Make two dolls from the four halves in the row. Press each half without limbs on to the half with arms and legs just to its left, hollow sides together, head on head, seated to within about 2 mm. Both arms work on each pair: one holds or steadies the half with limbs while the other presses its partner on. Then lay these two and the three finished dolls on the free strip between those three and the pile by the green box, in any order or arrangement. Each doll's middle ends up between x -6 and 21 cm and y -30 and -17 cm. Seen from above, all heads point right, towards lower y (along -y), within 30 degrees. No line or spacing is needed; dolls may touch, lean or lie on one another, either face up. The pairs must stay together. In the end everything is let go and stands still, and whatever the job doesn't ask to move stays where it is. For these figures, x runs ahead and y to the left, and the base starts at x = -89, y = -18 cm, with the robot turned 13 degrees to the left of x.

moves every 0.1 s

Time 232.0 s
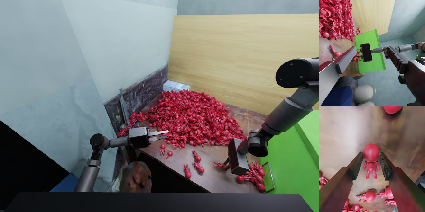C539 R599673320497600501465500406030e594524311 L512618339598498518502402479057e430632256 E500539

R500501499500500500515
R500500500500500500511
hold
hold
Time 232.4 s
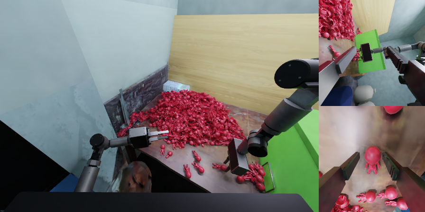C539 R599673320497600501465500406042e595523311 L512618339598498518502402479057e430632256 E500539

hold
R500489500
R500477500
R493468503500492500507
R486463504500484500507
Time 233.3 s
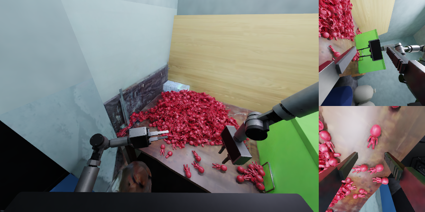C539 R589651322497600501492501400049e606507298 L513618337598498518502402479057e432631255 E500539

hold
hold
hold
L502502498500502502500e499500503
L506507490502505507500e497499507
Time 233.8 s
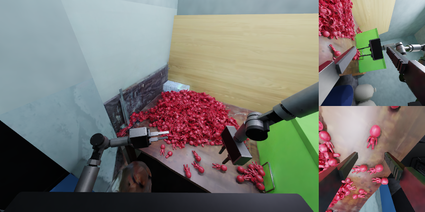C539 R588652324497600501492501400049e605508300 L512619338599501515504402478057e430632258 E500539

L509514481506509514500e495499511
L508523475508512520500e493498516
L503531474509514526500e491497520
L493538477511513531500e490495523
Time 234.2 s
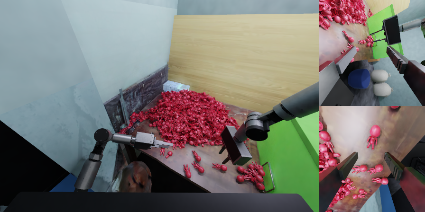C539 R588652324497600501492501400049e605508300 L514631327595532499530412464057e427631264 E500539

L482540483512511533500e489495523
L469540493513508536500e488493525
L457533504514505536500e489491526
L449524514515501535500e489490525
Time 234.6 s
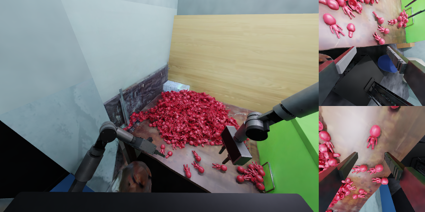C539 R588652324497600501492501400049e605508300 L500646325565576501564446445057e422628274 E500539

L446513520516498532500e490490523
L448503522516496528500e491490520
L452495522514493523500e492491518
L460491518512493518500e494492514
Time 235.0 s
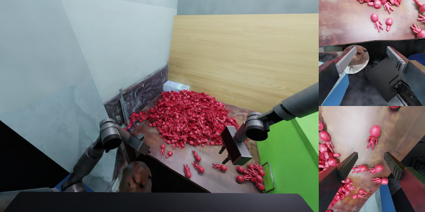C539 R588652324497600501492501400049e605508300 L478647334530592523581488443057e418624283 E500539

L470491514509495513500e495494511
L483494508505497507500e497496507
L493497503502498503500e499498503
hold
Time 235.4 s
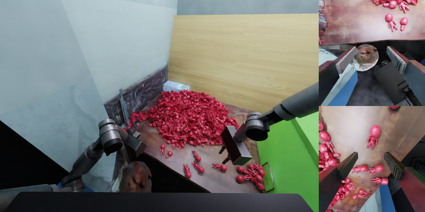C539 R588652324497600501492501400049e604508300 L472645337520593531584500446057e417622285 E500539

hold
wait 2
R498501503500498500500e499502502
R494504512501494498500e492506506
R487508524502490496500e483512511
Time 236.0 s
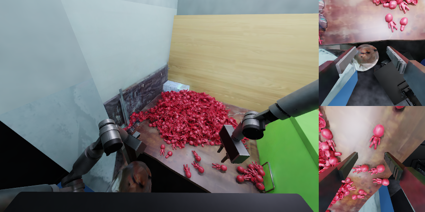C539 R588652326499600502498502400049e603509300 L473644335520593531584500446057e419622283 E500539

R478511532502485495500e474518515
R467513535501481495500e466523516
R456515534501479496500e462527515
R445516532501479497500e459531513
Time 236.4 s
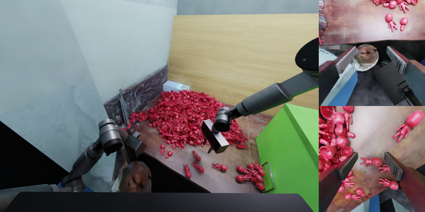C539 R569658343505600506531504405049e587521307 L473644335520593531584500446057e419622283 E500539

R435518523499477497500e456535511
R429517516499478499500e457535506
R425517504498479501500e457535502
R428514496497481502500e461533498
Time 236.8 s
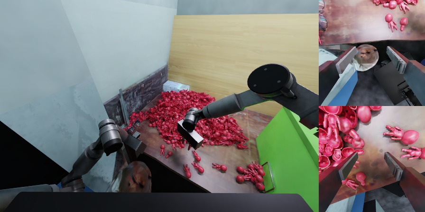C539 R542664347504600505557502418049e572533309 L473644335520593531584500446057e419622283 E500539

R434512490496484502500e465530496
R444509487496487502500e471525494
R459506488497490503500e480517495
R476503491498494502500e489509496
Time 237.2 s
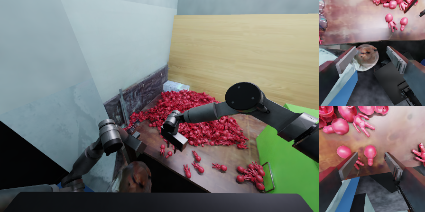C539 R519668345500600501571500429049e559543309 L472645337520593531584500446057e417622285 E500539

R491501496e496503499
R498500499
hold
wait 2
R500507499
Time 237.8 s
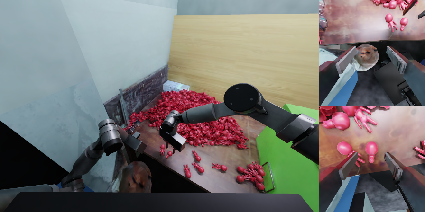C539 R518669344500600500571500430049e558545308 L472645337520593531584500446057e417622285 E500539

R500513499500501500500
R500514499
R500508499
R500509500
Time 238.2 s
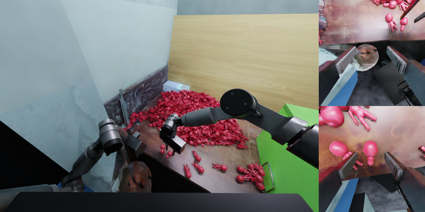C539 R518673343500600500571500429049e558548309 L472645337520593531584500446057e417622285 E500539

R500513500
R500513499
R500510500
R500509500e505511503
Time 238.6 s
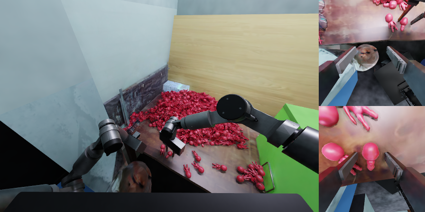C539 R518678344500600500571500429049e558552309 L472645337520593531584500446057e417622285 E500539

R500505500500501500460e505507503
R501502501500501500460
R500500500500500500461
R500500500500500500471
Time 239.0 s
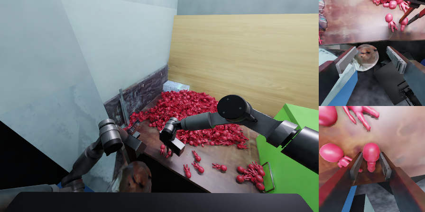C539 R518679344500600500570500429030e559553310 L472645337520593531584500446057e417622285 E500539

R500500500500500500471
R500500500500500500471
R500491500
R500482500
R502469500504498507490
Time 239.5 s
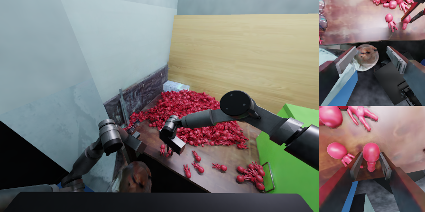C539 R518674343498600501571502430030e561547309 L472645337520593531584500446057e417622285 E500539

R504458499508496514490
R505455499509495516490
R506454501509495516490
R506455501509496516490
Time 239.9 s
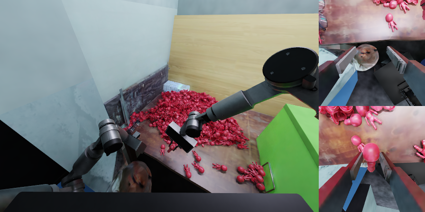C539 R520655342474596513572528436030e573523307 L472645337520593531584500446057e417622285 E500539

R506456501509496516490
R506457500508495516490
R506457500508496515490
R506459498508496516490e521474484
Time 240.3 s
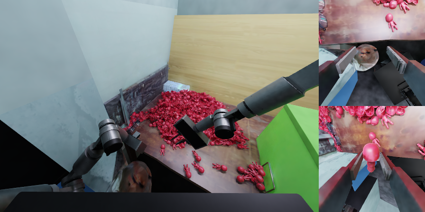C539 R522637342451585522566552446030e585509301 L472645337520593531584500446057e417622285 E500539

R505459500509496516490
R506461499509495516490
R507462499509496516490e550496496
R508462498508496516490e557501496
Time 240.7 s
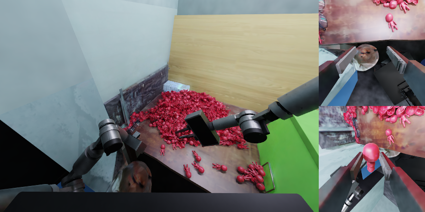C539 R525618341429565528553575461030e602504297 L472645337520593531584500446057e417622285 E500539

R507462499508496516490
R507463499508496516490
R507464498508496516490
R508465498508496516490
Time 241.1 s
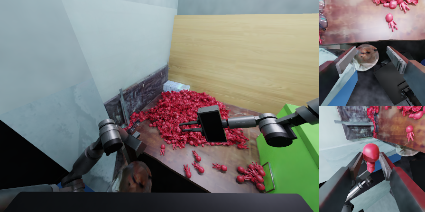C539 R527604340416545529538588473030e619506294 L472645337520593531584500446057e417622285 E500539

R508465497508495516490
R505481498505497509490
R502496500
hold
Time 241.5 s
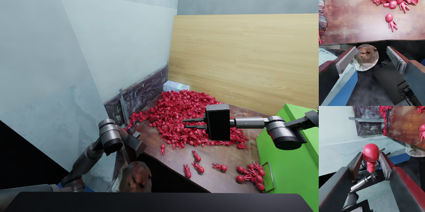C539 R529597339411534529529593479030e627510293 L472645337520593531584500446057e418622285 E500539

hold
B496496496
B492493492
B489490489
B488488487
B488488486
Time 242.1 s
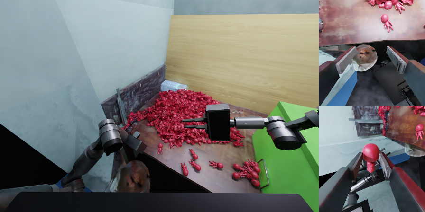C539 R530598336411534530529593478030e627510289 L473646335520593530583500445057e418623284 E500539

B488488486
B488488485
B487488485
B487488486
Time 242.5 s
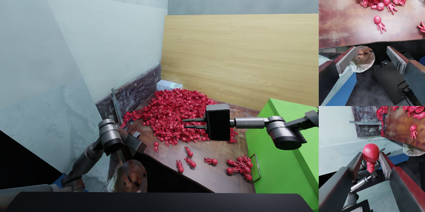C538 R529592338411534529529593479030e626505291 L472640336520593531584500446057e417617284 E500539

B487488486
B488489486
B491492490
B495495494
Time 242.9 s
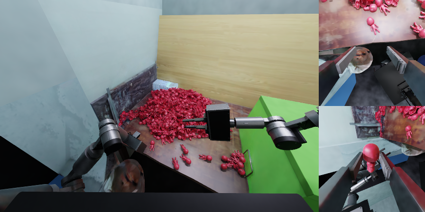C539 R530598337411534529529593479030e627510292 L472646335520593531584500446057e418623284 E500539

hold
hold
hold
hold
L502501502e500500501
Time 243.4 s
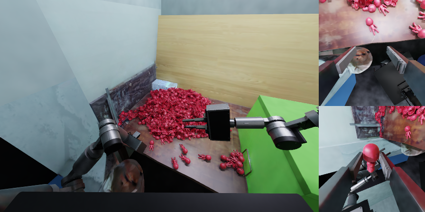C539 R530598337411534529529593479030e627510292 L472646336520593531584500446057e418623284 E500539

L505504506499498500500e502497503
L510508512498495501500e506494507
L514511517498493501500e509491510
L516513520497491501500e511488512
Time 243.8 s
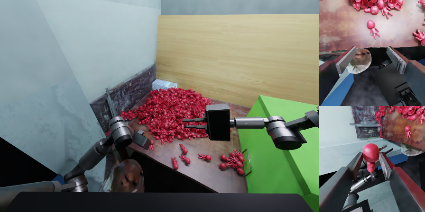C539 R530598337411534529529593479030e627510292 L476650341516594530589500454057e421620287 E500539

L517516523496490501500e513486514
L517517525496489501500e514483514
L515519525496487501500e514482515
L513519523496486501500e515481514
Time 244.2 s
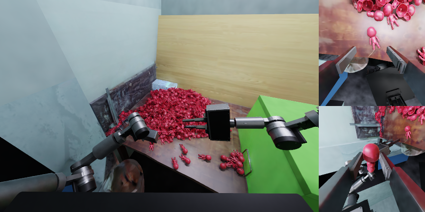C539 R530598337411534529529593479030e627510292 L483658352509596526596499471057e426613293 E500539

L510519522496486501500e515480513
L507519521496487501500e515481512
L504517518497488501500e514482510
L502514514498489501500e511484508
